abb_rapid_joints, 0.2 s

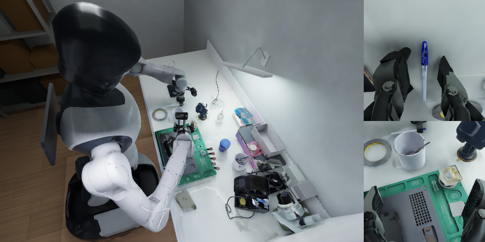R joints -62 -60 42 -108 -53 -21 35, 365 81 183, 27 86 -42, 95 -30 0, 105. L joints 36 -43 -25 -68 18 9 -68, 433 377 20, 1 0 -100, -13 -99 0, 32. Camera 173 -505 1085, 17 55 -82, 96 -28 1
T_ROB_R: MoveAbsJ [-62.0,-60.4,41.9,-108.2,-52.8,-20.8,35.5], vmax, fine, tool0;
T_ROB_R: g_MoveTo 104.6;
T_ROB_L: MoveAbsJ [35.7,-42.6,-24.6,-68.1,18.2,8.5,-68.4], vmax, fine, tool0;
T_ROB_L: g_MoveTo 31.6;

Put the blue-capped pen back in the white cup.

T_ROB_R: g_MoveTo 105.3;
T_ROB_L: MoveAbsJ [36.1,-43.2,-24.3,-67.0,18.5,8.1,-67.7], vmax, fine, tool0;
T_ROB_L: g_MoveTo 30.7;
